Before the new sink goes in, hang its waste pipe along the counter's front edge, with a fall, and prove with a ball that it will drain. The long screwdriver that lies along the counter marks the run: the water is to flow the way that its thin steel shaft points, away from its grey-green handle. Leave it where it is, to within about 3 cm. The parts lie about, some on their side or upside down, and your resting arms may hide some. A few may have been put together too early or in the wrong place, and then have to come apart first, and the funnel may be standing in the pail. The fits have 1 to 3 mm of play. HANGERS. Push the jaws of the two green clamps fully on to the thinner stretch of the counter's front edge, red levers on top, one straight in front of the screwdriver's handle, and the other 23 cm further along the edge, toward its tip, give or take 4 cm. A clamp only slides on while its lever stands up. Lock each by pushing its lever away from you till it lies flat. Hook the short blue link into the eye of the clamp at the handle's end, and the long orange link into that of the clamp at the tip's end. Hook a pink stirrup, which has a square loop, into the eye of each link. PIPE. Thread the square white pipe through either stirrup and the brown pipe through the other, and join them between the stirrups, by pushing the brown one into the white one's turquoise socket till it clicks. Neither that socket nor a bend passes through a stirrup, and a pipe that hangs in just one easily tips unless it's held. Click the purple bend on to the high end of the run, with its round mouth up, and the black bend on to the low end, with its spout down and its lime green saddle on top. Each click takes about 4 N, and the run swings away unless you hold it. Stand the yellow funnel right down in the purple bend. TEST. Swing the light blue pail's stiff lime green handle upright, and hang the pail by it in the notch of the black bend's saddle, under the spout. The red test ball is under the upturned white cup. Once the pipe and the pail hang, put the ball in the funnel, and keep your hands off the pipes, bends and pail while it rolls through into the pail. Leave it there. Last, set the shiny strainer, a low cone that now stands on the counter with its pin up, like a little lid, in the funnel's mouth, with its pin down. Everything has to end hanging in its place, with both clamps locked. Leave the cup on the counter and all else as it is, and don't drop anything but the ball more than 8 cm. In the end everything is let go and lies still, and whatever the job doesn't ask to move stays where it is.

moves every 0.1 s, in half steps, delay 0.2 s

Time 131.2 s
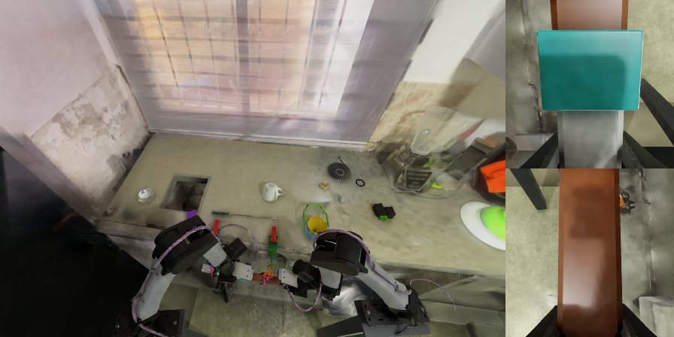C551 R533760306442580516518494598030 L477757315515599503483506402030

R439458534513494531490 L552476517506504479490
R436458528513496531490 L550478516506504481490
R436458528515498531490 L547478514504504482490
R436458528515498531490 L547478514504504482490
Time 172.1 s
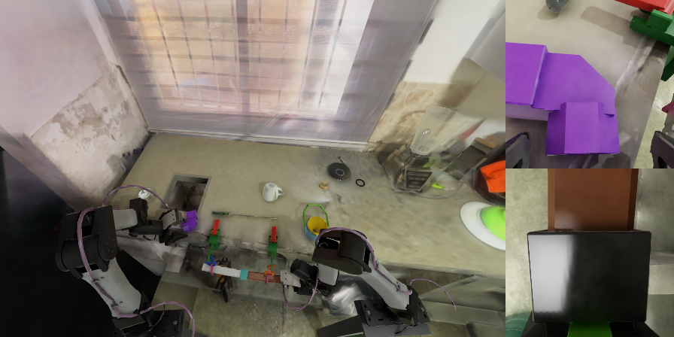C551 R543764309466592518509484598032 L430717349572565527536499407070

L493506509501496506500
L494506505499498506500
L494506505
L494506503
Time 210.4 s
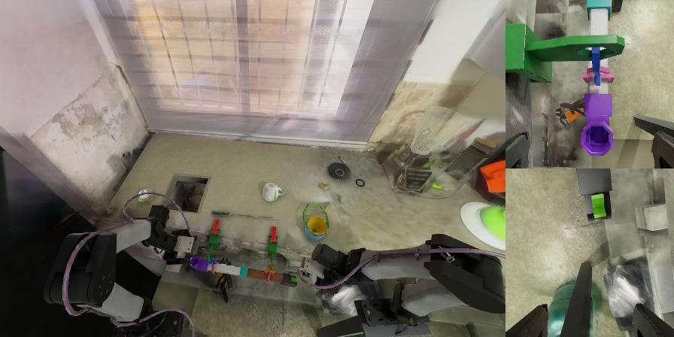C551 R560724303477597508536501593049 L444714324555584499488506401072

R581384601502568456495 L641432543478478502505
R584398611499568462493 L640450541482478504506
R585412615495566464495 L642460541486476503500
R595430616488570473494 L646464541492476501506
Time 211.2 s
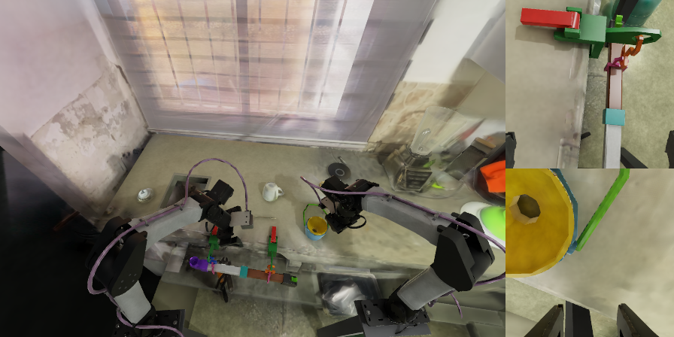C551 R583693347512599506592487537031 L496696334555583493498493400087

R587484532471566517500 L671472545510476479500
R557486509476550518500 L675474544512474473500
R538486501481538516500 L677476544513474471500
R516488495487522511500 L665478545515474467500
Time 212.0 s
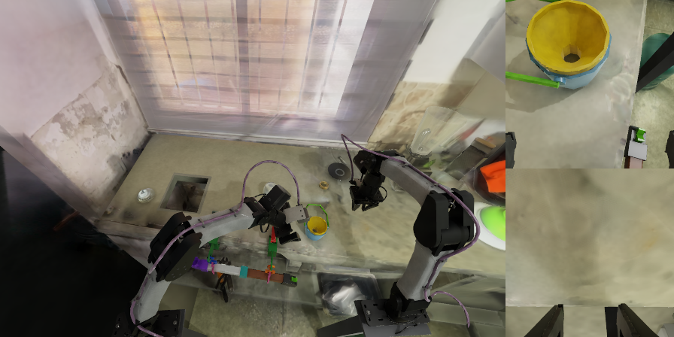C551 R602691357500599486600499492031 L542696339568573505512496401087

R502494500 L539476531511490485500
R502494500 L526474526511494487500
R504496500 L524472522511496489500
L524476522511496489500
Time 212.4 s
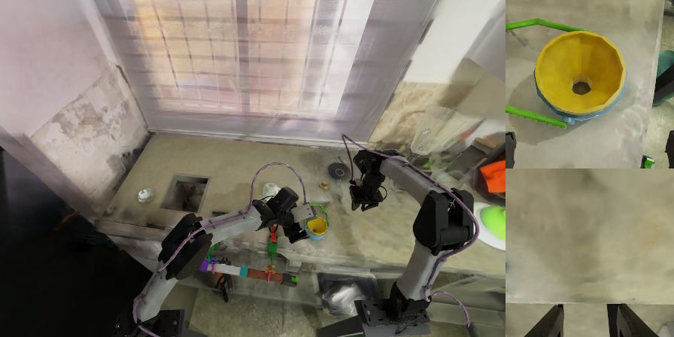C551 R602690357499599485600500491031 L549697341571570509517496402087

L522476520511498489500
L520480516509498491500
L513490509506498495500
L507498505
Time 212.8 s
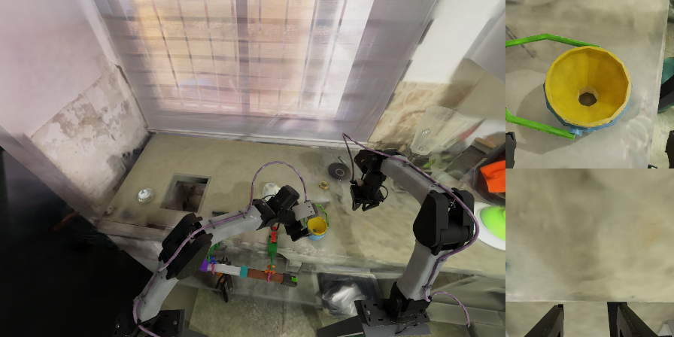C551 R602690357499599484600500490031 L551695343573567512518498402087

hold
hold
hold
hold
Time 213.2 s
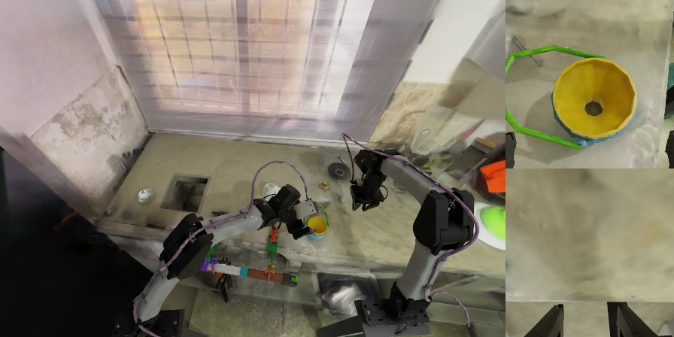C551 R602690357499599484600500490031 L552694344574566514519500402087

hold
L512510499500492500500
L526518500500482500500
L540528500500472500500
L545534504500464500500
L537528511500464498500
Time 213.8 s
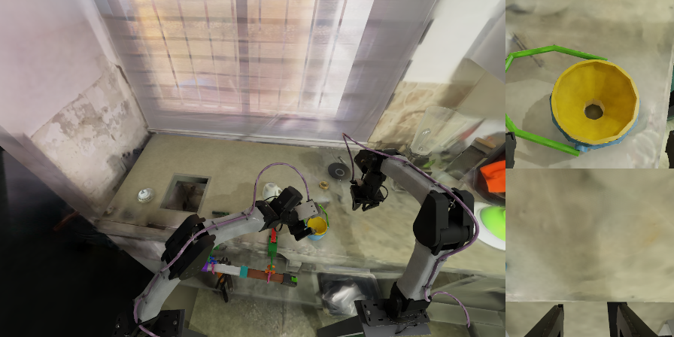C551 R602690357499599484600500490031 L554696344573566517523500403087

L528520520500466498500
L512506523502474498500
L504494522502482496500
L496492518502490498500
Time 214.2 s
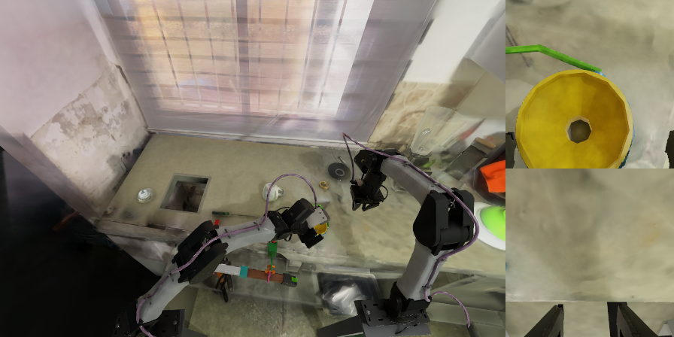C551 R602690357499599484600500490031 L562702342569567527536499407087

L495492514502494498500
L497494510
L497494508
L497494508
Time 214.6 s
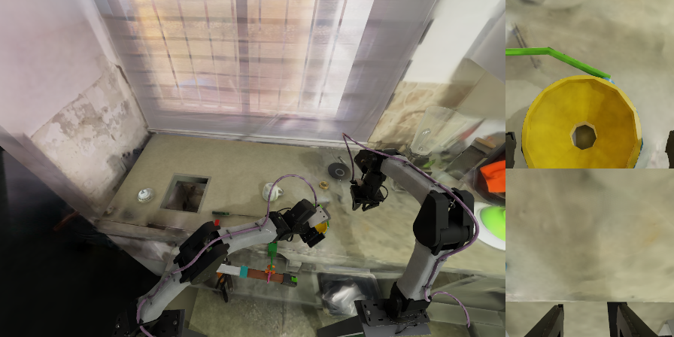C551 R602690357499599484600500490031 L562701343569567529539500408087

L498496504
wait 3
L501500506
L501502512
L505504512
L507510513
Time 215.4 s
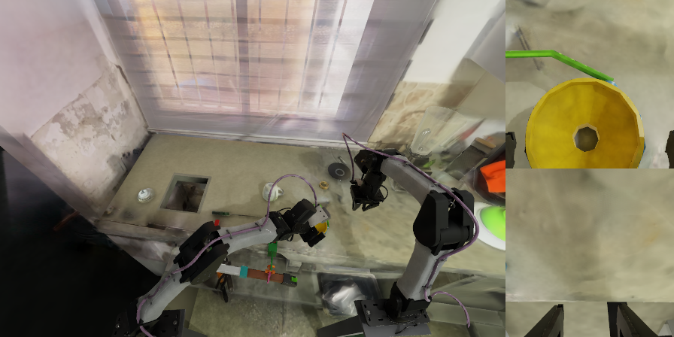C551 R602690357499599484600500490031 L562701344569566530540500408087

L507522513
L507530511
L503530510
L497524506
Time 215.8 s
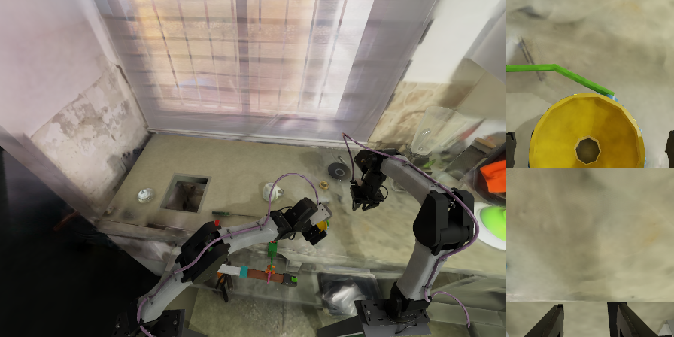C551 R602690357499599484600500490031 L564700345570564531540500408087

L494518505
L494516505
L492516505
L494516505
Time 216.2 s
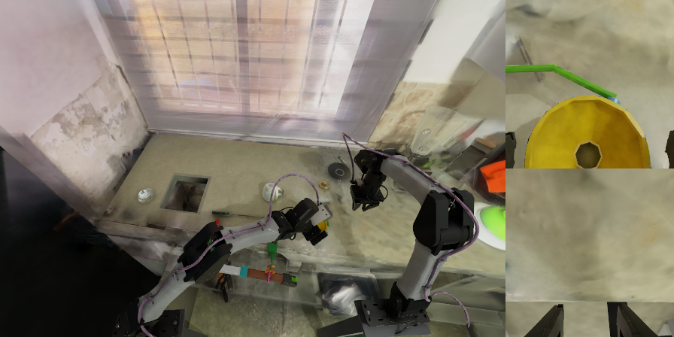C551 R602690357499599484600500490031 L565701346570564531540500409087

L494516505
L494514503
L494512501
L498506498
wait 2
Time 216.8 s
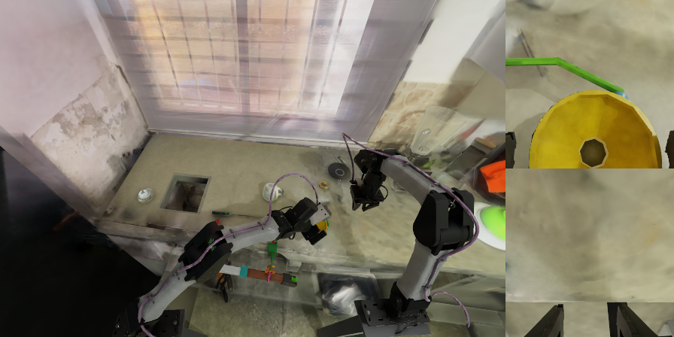C551 R602690357499599484600500490031 L564703346569566531541500409087

hold
hold
L500502498
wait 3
L500504498500500500477
L500502500500500500477
L500502500500500500488
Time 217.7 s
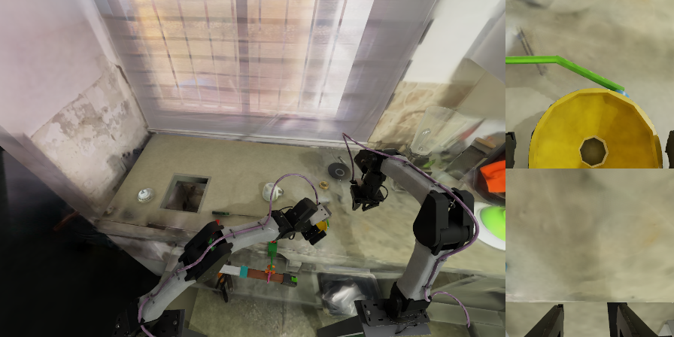C551 R602690357499599484600500490031 L564703346569566531541500409077

L500504498500500500490
L500502498500500500490
L500502500500500500490
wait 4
L500480500
L500458498
L500432498
L500406498
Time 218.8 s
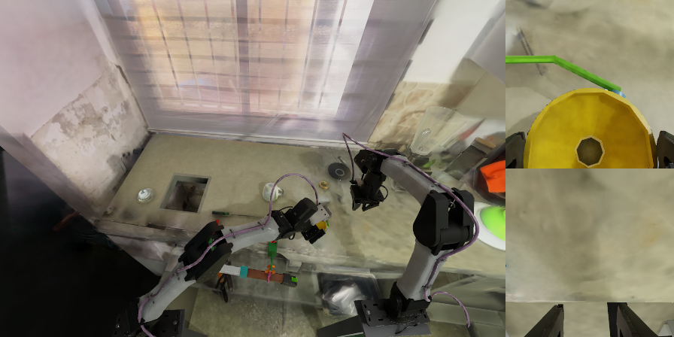C551 R602690357499599484600500490031 L564703346569566531541500409076

L502394500
L500392500
L498414498
L496430496
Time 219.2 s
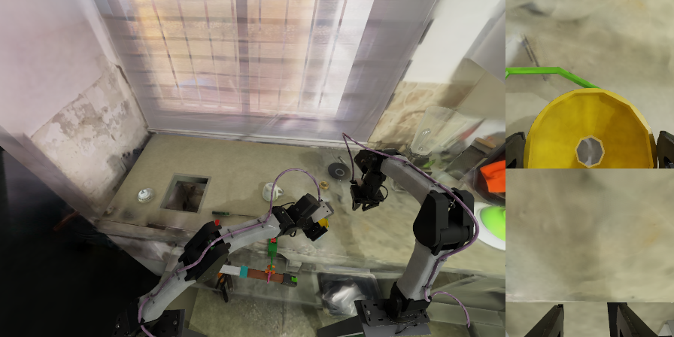C551 R602690357499599484600500490031 L564696347568567530541500409076

L496436496
L498436498503500494490
L502432500505500491490
L504430502505500491490
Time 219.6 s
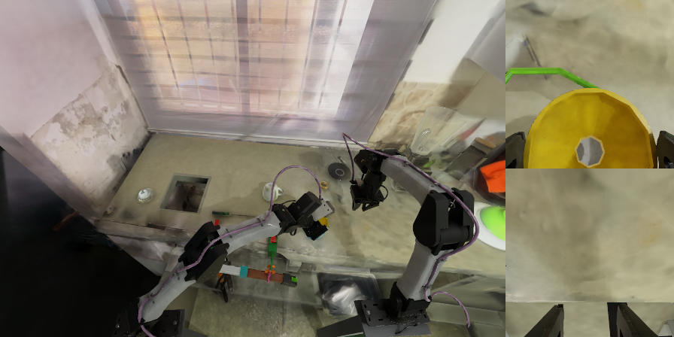C551 R602690357499599484600500490031 L563696346566569529541499409076

L504436502505500489490
L504454502505500491490
L500486500
L500514500
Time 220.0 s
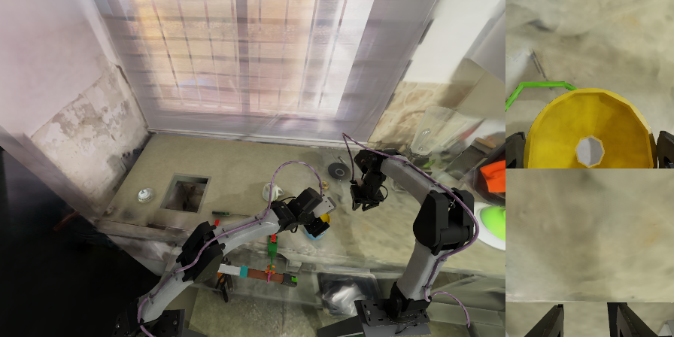C551 R602690357499599484600500490031 L564688346568566530541500409076

L502528500
L502528498
L502528500
L500528500
L500524500
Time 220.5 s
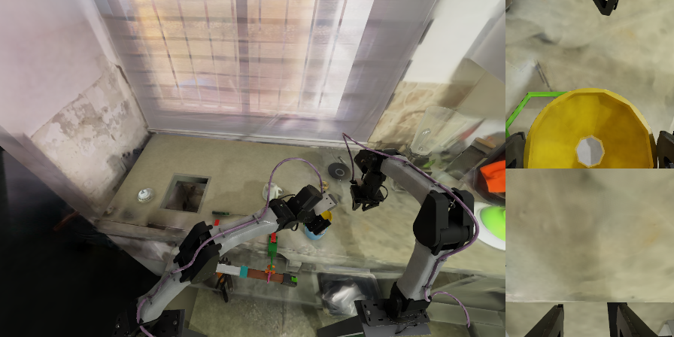C551 R602690357499599484600500490031 L564685346570565531541500409076

L500522500
L502518500
L500518500
L500516500
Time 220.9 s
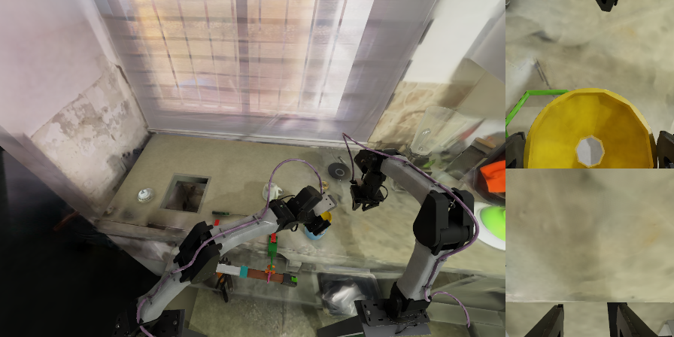C551 R602690357499599485600500490031 L564685346570565531541500409076

L500510500
L500504500
hold
hold
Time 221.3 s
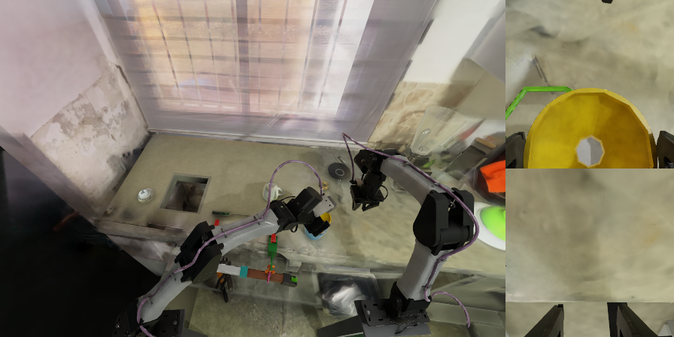C551 R602690357499599485600500490031 L564688346569566531541500409076

hold
L492474503498504502490
L482450506498506502490
L439432516493516509490
L396424528487526515490
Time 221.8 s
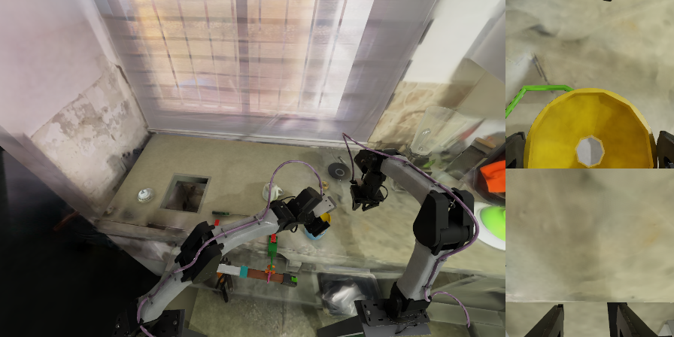C551 R602690357499599485600500490031 L564687346568566530540501408076

L350428532482532518490
L330414526481534514490
L327412502479536508490
L333430475476538506490
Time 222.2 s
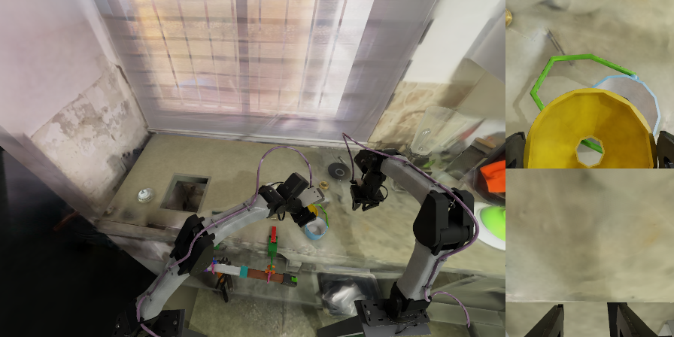C551 R602690357499599485600500490031 L545684356563575519532497405076

L337460457472538505490
L337482449468534505490
L335488447468530499490
L336482447469526493490
